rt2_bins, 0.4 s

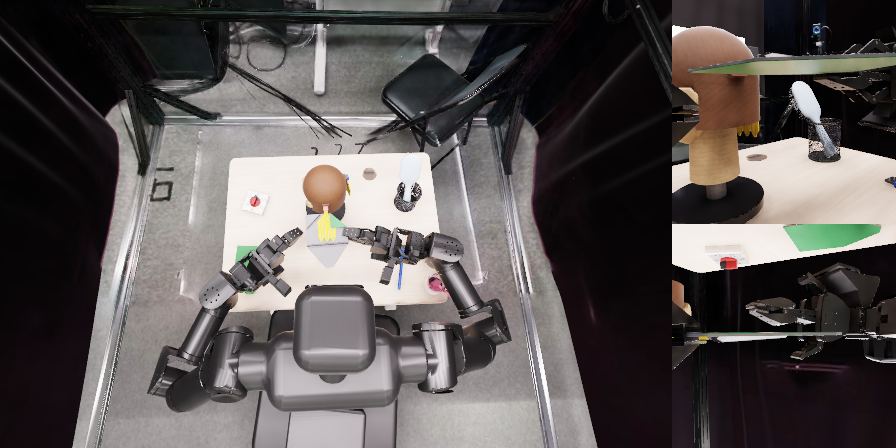R 372 -57 201, 28 96 0, 1 0 100, 2. L 391 102 166, 66 -74 -11, -7 9 -99, 0. Camera 25 1 1270, 33 -2 -94, -4 -100 1

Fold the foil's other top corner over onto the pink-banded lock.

0 128 128 128 128 128 128 255 133 127 129 136 137 142 255
